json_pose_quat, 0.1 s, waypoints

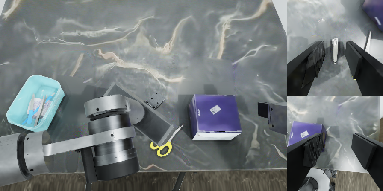R 447 -311 135, 47 4 -88, 9 -100 0, 52. L 472 -62 25, 29 -24 -93, -64 -77 0, 37. Camera 280 -37 554, 43 0 -90, -1 -100 0
{"right": {"position": [0.447, -0.311, 0.135], "rotation": [0.012, -0.970, -0.041, -0.240], "gripper": 0.052}, "left": {"position": [0.472, -0.062, 0.025], "rotation": [0.065, 0.923, -0.333, 0.182], "gripper": 0.037}}

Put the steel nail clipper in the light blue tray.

{"right": {"position": [0.447, -0.311, 0.136], "rotation": [0.011, -0.970, -0.047, -0.240], "gripper": 0.050}, "left": {"position": [0.472, -0.062, 0.017], "rotation": [0.066, 0.922, -0.335, 0.181], "gripper": 0.038}}
